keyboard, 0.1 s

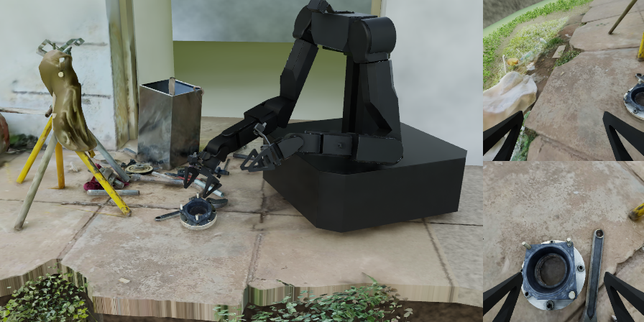R -165 755 1762, -46 80 -39, -71 -7 70, 99. L 19 587 1548, -87 38 -33, -22 30 93, 99. Camera 878, 0 34 94, 100 0 0

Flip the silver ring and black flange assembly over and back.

R> d1 f3 s2
